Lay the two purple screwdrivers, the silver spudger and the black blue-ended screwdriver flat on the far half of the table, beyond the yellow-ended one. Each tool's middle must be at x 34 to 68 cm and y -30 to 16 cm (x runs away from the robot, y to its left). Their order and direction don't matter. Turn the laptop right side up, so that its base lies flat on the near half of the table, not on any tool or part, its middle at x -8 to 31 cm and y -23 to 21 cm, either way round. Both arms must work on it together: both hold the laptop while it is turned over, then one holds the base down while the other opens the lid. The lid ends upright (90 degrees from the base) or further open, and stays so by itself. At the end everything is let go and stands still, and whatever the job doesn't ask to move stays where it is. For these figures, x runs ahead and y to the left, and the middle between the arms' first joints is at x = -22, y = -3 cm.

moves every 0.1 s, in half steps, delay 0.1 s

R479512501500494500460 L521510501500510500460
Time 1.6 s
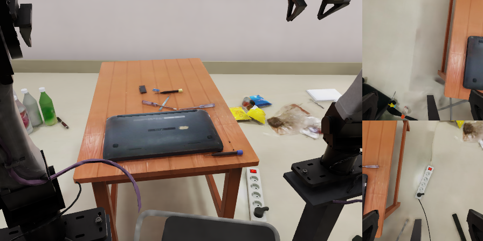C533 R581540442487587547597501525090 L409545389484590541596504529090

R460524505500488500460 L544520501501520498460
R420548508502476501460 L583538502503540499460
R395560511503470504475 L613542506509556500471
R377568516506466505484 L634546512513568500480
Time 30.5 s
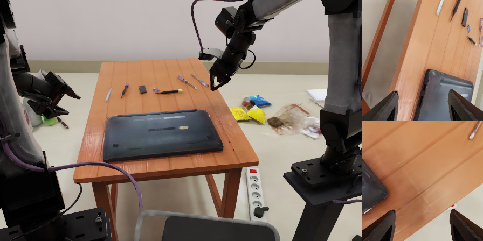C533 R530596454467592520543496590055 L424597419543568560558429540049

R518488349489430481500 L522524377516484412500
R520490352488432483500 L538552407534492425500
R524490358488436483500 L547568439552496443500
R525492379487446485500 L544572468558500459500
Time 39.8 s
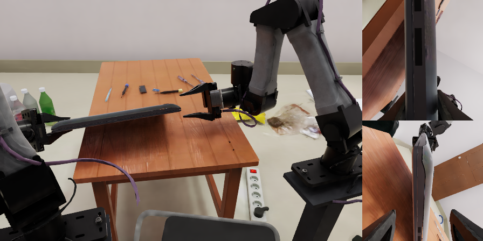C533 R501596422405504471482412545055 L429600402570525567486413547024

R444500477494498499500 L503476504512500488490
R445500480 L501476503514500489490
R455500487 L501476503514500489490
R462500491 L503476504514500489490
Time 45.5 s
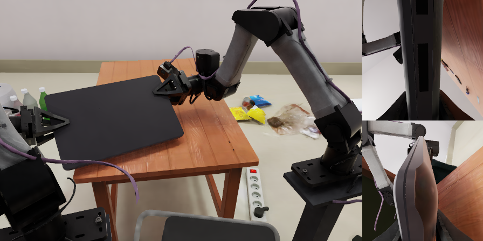C533 R481593428413501450476587543024 L430595396589515544465584541026

R487518514454502471490 L496524494446484452490
R488514512461502475490 L500518491452490457490
R490512511468500480490 L501514489456496463490
R491504509478500485490 L502504487466500470490
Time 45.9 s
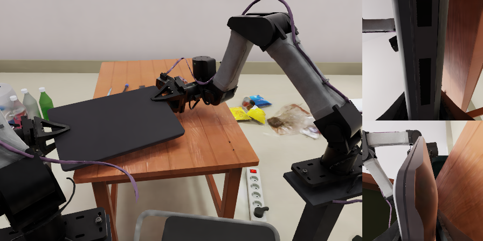C533 R480599429413503451491597521024 L429601397586509550479596519026

R492498507485500490490 L505498485472502475490
R495492506492500494490 L507492481479504479490
R496490505 L510488480484506483490
R496488503 L510488478485508484490
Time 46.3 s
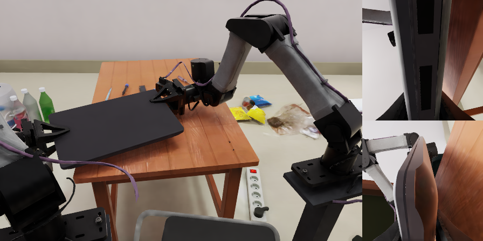C533 R479600430412504452497599513024 L428603398585508552484598511026

R496486503 L510486478486510487490
R496486503 L510486478486510487490
R496486503 L510486478486510487490
R496486503 L510484478488510488490
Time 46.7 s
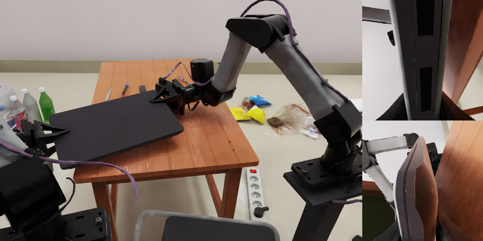C533 R479601430413504452498599512024 L428604398585508552485598510026

R499486502 L512482479488510488490
R499484502 L512480479488510488490
R501484503 L513480482488510488490
R501486503 L513480482488510488490
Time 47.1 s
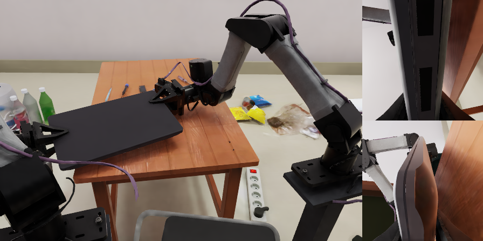C533 R479601430413504451498599512024 L427604397585507553485598510026

R499486502501500498521 L513484486487506485490
R500488500501500494521 L512488488485504484490
R499494502502500483517 L508498493484496479490
R499492502512500484500 L504504500475488468490
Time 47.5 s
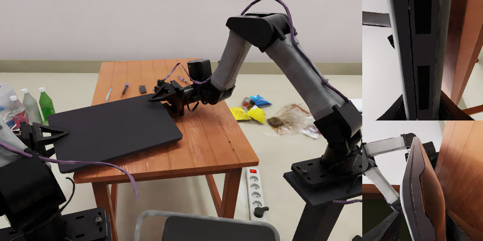C533 R479602430413507452505600507044 L427605397585508552482597515026

R498498504518498482500 L503512504473482465490
R499502502519498483500 L498512508473480465490
R501506498519494485500 L497510507474482467490
R503510493516494485500 L497512507476484471490
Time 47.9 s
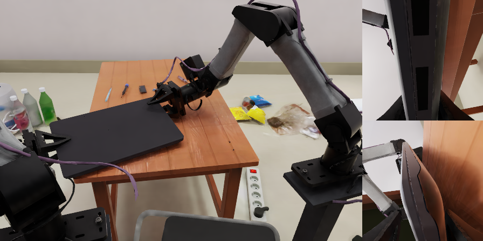C533 R478605431414522455521597507044 L428609397584504554488599511025

R504512491511494487500 L497512505479486474490
R504510491509494491500 L498514504483490481490
R502498492508492497500 L498510504485492484490
R500494491506492501500 L498508504488494488490
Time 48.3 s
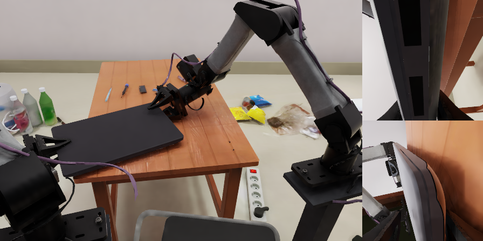C533 R479609431416532456532594509044 L428611397582501557495600505025

R511494496505494503500 L499508502490494489490
R521494503506494505500 L499506502491494491490
R539494510505494504500 L499504502493494492490
R558494519502494505500 L499504502493494492490
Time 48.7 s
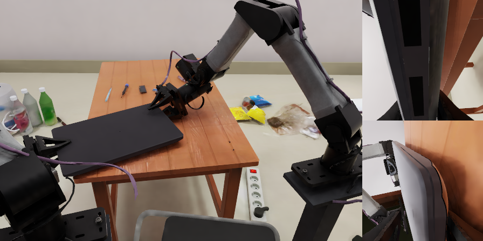C533 R480609431417535456533594512044 L428612397582500558497600504025

R569492527502494505500 L499504502493494492490
R571490528502494505500 L499504502494494495490
R555482515505492503500 L502500501495496496490
R542488496504490497500 L502502501495498496490
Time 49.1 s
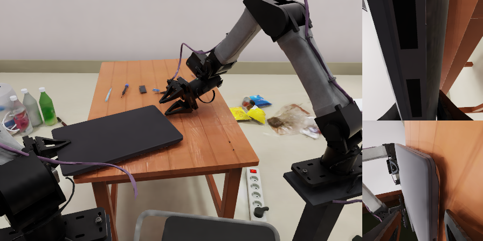C533 R488606439416535458533594512044 L427612397581500559498600502024

R530502479501490494500
R523512476499490493500
R519522478499492493500
R515528483500494496500
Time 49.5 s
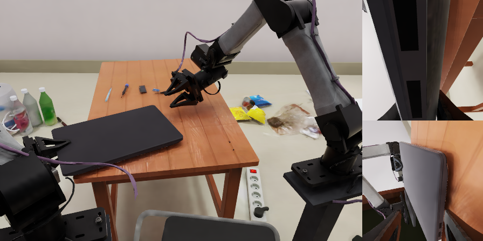C533 R492601439417536457533593514044 L427612397580500559499600502024

R512530484502494496500
R510528485502494496500
R510528485
R511528487
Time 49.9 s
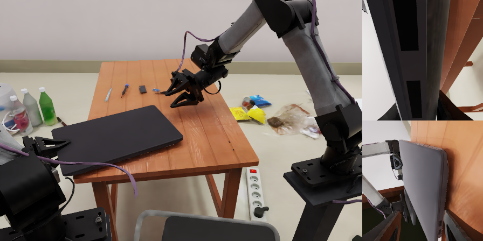C533 R492601439418536456533593515044 L427612397580500559499600502024

R509526491
R506526492
R505524494
R504522495
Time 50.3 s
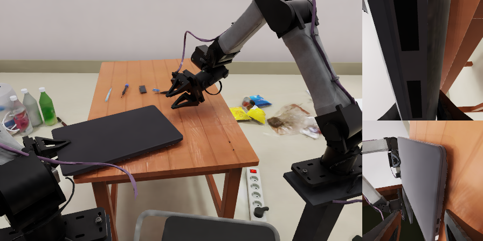C533 R493601438419537455533593518044 L427612397580500559499600502024

R504520495
R502518496495502497500
R502514496
R502508496
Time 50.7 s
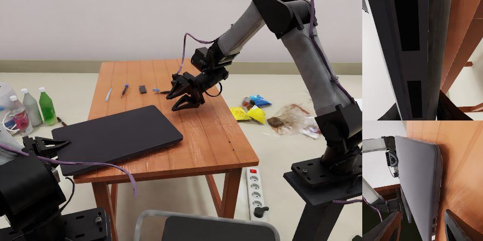C533 R493603438419538455534593517044 L427612397580500559499600502024

R501504498
hold
hold
hold
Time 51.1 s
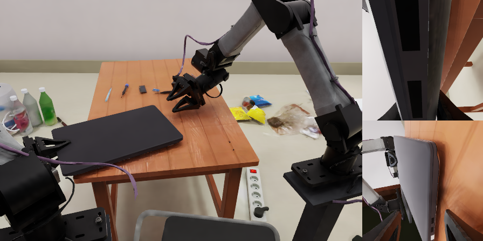C533 R493604437419538455534593516044 L427612397580500560499600501024

R505490503503502495540 L500500500498500499522
R510478507505504489540 L500500500498500499523
R519456511509510478527 L500500500500500500520
R525430517515514469507 L506500492505508507500
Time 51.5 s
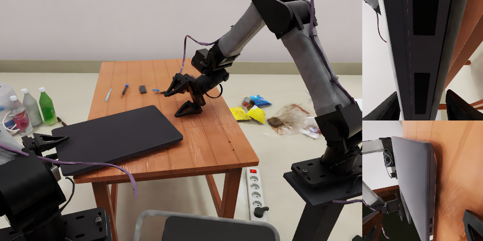C533 R494604438420540456537592516084 L426612399578499563503600497045

R530422521518520462500 L498500481508510511500
R528420525522520459500 L485502475507510512500
R524440525521522457500 L458496462506508514500
R519458525519522456500 L438492454505508518500
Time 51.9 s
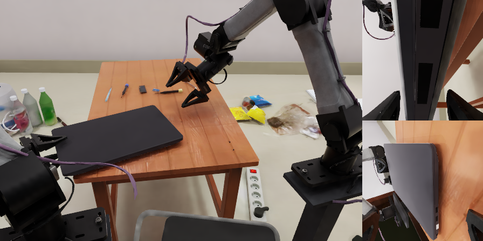C533 R497597440425556466553583518089 L424612398577499564504600496045

R516470521520522454500 L440488464521522539500
R511470519522522455500 L451482478536538559500
R507468521525522457500 L468484493551554574500
R506464525527522458500 L479488503560562578500
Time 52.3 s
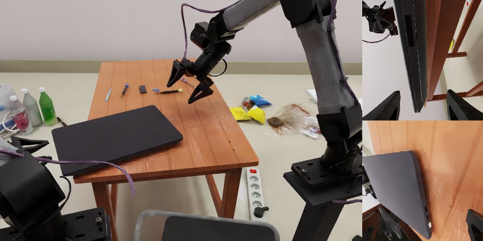C533 R499597442438574476573567517089 L414613394579506561489599505045

R507464528526522459500 L487498505561562581500
R508466529526524459500 L490500502560560582500
R509472527525524457500 L485498504563558586500
R511480523524524456500 L470502512569556596500
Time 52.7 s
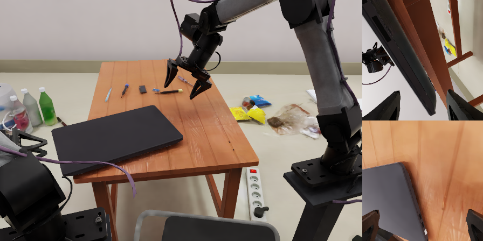C533 R498596444453587489586549516089 L413611395588520542464587533045

R511488523524524454500 L461514521575556603500
R516502521521526452500 L454524527578556609500
R522512519519526451500 L457528530577554606500
R522510519518524453500 L458530533577552604500
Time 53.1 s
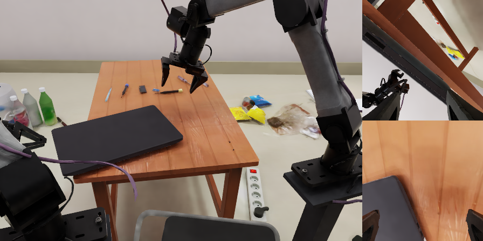C533 R496595447470595503595530511089 L413608396587540530451560562045

R522504519516520461500 L461528535569546596500
R521502517517518466500 L464526538565540587500
R521498512513514473500 L460522541555532575500
R518496509510510478500 L455520543549524564500
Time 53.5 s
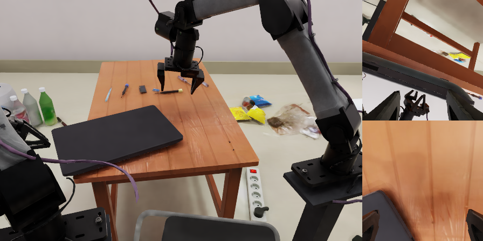C533 R497599449487599511599513505089 L415609395578557525451531581045

R513492506509506486500 L459518547541518553500
R511488505507504490500 L469516550536514546500
R506486505505504494500 L492508554532512535500
R505486504504502495500 L508498557532510526500
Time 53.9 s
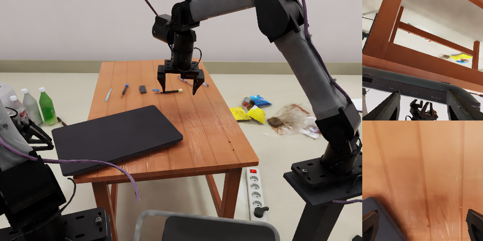C533 R498600449492599513600507502089 L417611396574562524453522586045

R503484504504502495500 L521496561533510525500
R505486504504500495500 L540496568532514520500
R503488504 L556496573533516518500
R502494501 L561496576533516518500
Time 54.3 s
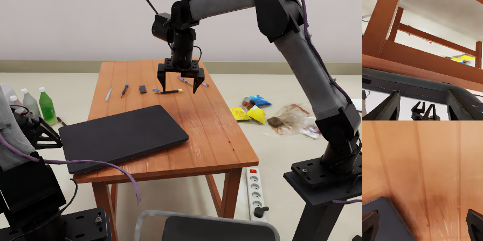C533 R498598450493599514600506501089 L423611399573564522455520587045

R503496499 L556496573533514518500
L551496574533514518500
L539496570534512517500
L532496567537510516500
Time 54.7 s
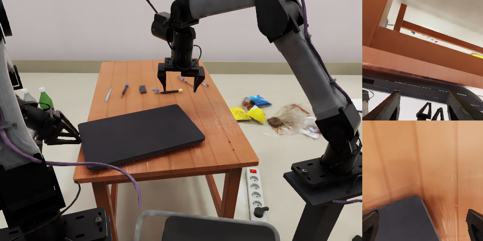C533 R499598450495599515600505501089 L433611403574565518460520590046

L520496561537508516500
L512496559537508516500
L484504552535508524500
L460512545533506529500
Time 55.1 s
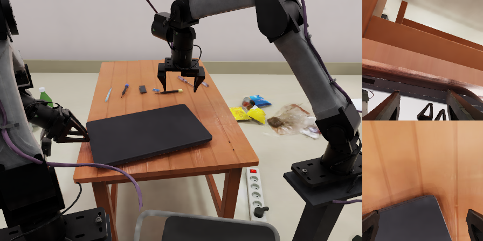C533 R499598450495599515600505501089 L437611405574565517461521590046

L459522544534508530500
L459532544534508530500
L462530546533508529500
L462530546533508527500
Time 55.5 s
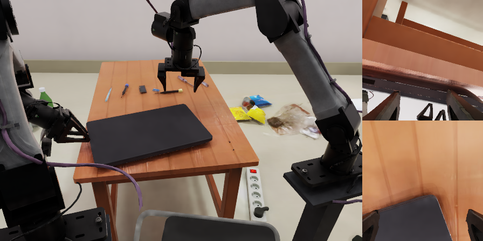C533 R499598450495599515600505501089 L437611404574565517461521590046

L462528546533508527500
L464528547533508527500
L464528547534508530500
L465526545535508528500
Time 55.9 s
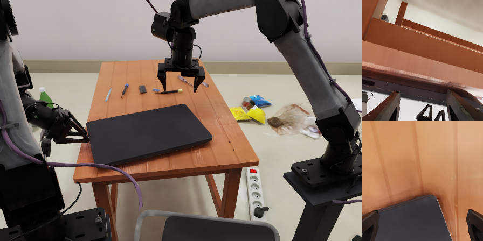C533 R499598450495599515600505501089 L437611404574565518460521589046

L464526547533508527500
L468516547531506524500
L472512544526504519500
L474510541523502518500
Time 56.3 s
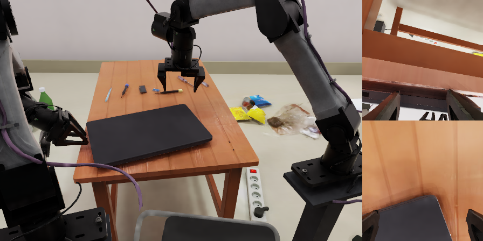C533 R499598450495599515600505501089 L436613405571567519463513592046

L476508535519500516500
L477508533515500514500
L479508530514498513500
L481506526512498512500
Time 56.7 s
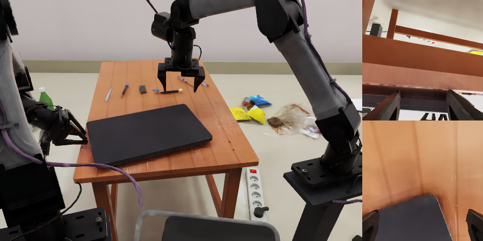C533 R499598450495599515600505501089 L435614407570568522463509593046

L485506522511498510500
L487506518509498509500
L488504516507498508500
L492500516507498503500
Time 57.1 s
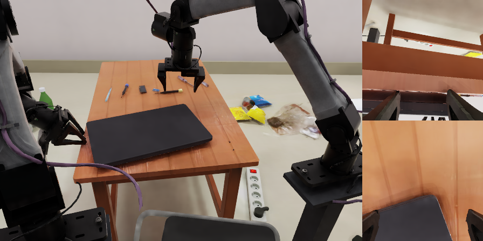C533 R499598450495599515600505501089 L433615408568570523463506593046

L494498513507500503500
L494498513507500503500
L494498513507500503500
R499510497 L495498511507502503500
R498518495500504500500 L495496511507504503500
R495538491498506499500 L496492509507506503500
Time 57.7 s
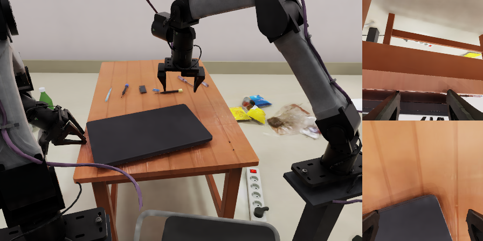C533 R498598450495599515600505501089 L433615408568570523462507592046

R494554486496506498500 L497488510507508503500
R487562485496506498500 L499488511507508503500
R485570484 L504490511508506502500
R485566486 L507492508504504500500
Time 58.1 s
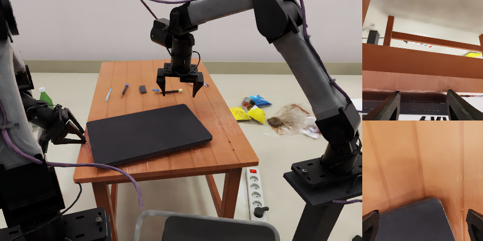C533 R497603449495599515600506499089 L433615409567571522464505593046

R488558488 L509494509504504500500
R491542491 L509494509504504500500
R493532492 L507494508
R497526492 L505494507
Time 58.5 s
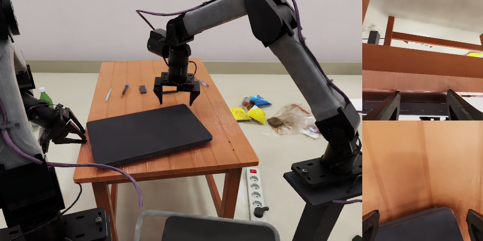C533 R495609448494599514600506499089 L434615409567571522464504593046

R500524491 L505494507
R503522490 L505494507
R504522491 L505494507
R505522489 L505494507
R505522489 L505494507
R505520489 L505494507
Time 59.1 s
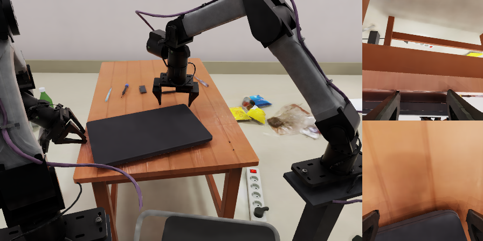C533 R494610448494599515600506498089 L434615409567571522464504593046

R505512494 L505494507
R503504499 L505494507
L505494507
L505494507
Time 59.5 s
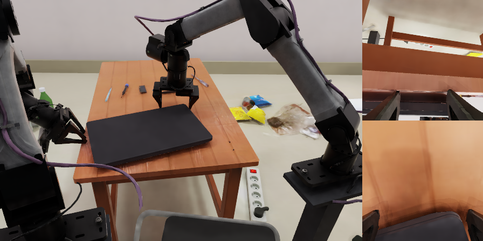C533 R495613447496599513600505498089 L434615409567571522464504593046

L505494507
R497498501 L505490504
R494498499 L502484501
R492498498 L507484503
R488496497 L513484506
R468490493500498509500 L517486506
R452484490499496515500 L519488507
R419474479498492528500 L522492506505502494500
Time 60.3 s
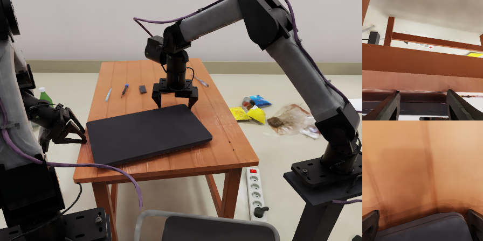C533 R494614446496599513600504498089 L434615409566572522465504593046

R385466467497490539500 L524496505508504488500
R359456456495486551500 L528496502507504486500
R342448446492482558500 L532496502507504486500
R343442448493482561500 L534494503507506486500
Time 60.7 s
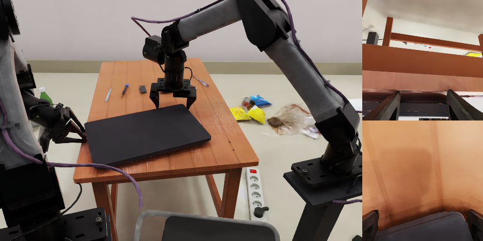C533 R493613446496599513600504498090 L433615410566572523464503593046

R338434449494482564500 L535494501506506483500
R337426450496482564500 L536494500506506483500
R338416453497482565500 L535494501506506483500
R339398451504482566500 L535494501506506483500
R340378449508484566500 L535494501506506483500
R342358446513484566500 L535494501506506483500
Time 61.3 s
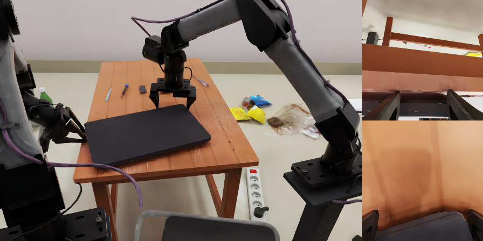C533 R493613446496599514600504498090 L433615410566572523464503593046

R345340443516484568500 L537494502506506483500
R351322437517484570500 L537494502505506485500
R357314429519486571500 L537494502508506484500
R359320423518484569500 L539494503508506484500
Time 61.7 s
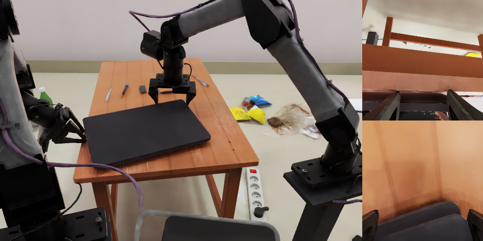C533 R492607446496598521600504499090 L433615410566572523464504593046

R364334419516484568500 L539494503507506486500
R364354419511484565500 L539494503505506485500
R366366420506484565500 L539494501505506485500
R366380424503482563500 L539494501505506485500
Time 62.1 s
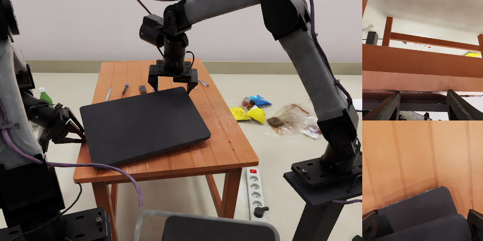C533 R493596444494595531600506500090 L433615410566572523464503593046

R367390427500482564500 L539494501505506485500
R385410440499484557500 L531496500504506487500
R401428452499488548500 L521496497503506490500
R430448471499492535500 L514496498503504493500
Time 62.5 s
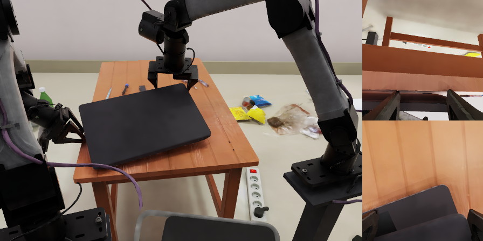C533 R493594442494594533600506500090 L433615410566572523464503593046

R459466489499496524500 L505498498502504496500
R486482502498498513500 L504498495
R515498516499502502500 L502496496
R520500519 L502498496
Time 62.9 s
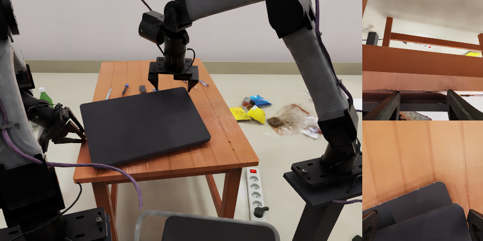C533 R493594442495594533600506499090 L433615410566572523464503593046

R524502518496500503500 L504498495
R519496516 L504498495
R510488511 L506498496
R505482504 L504498495
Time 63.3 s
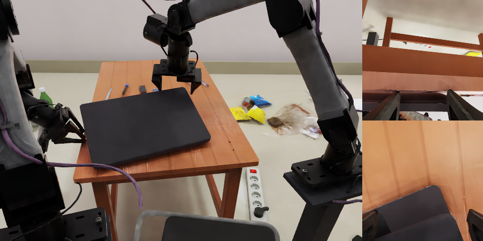C533 R496596444495595530600506497090 L433615410566572523465503593046

R501482503 L506498496
R501482503 L506498496
R501480503 L506498496
R501482503 L504498497
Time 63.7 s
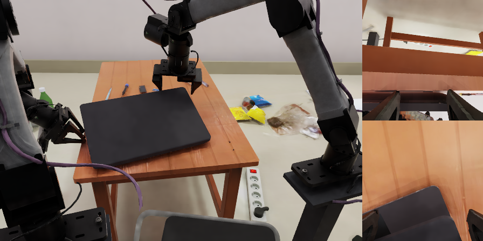C533 R496597444495595530600506498090 L433615410567571523466502594046

R502482501 L504498497
R502482501 L504498497
R501486503 L504498497
R501492503 L504498497
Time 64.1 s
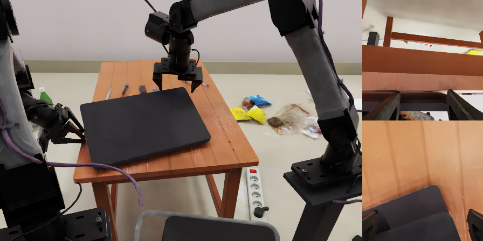C533 R496595444493595530600507499090 L433615410567571523466502594046

L504498497
L504498497
L504498497
hold
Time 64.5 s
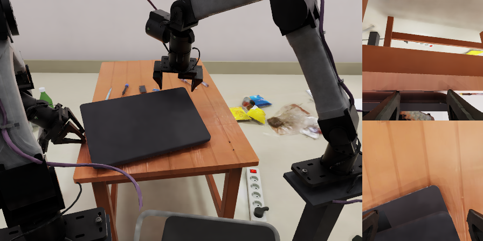C533 R496594444493595531600508499090 L433615409567571522466502594046

hold
hold
hold
R503500499499494506500 L492496498502498501460
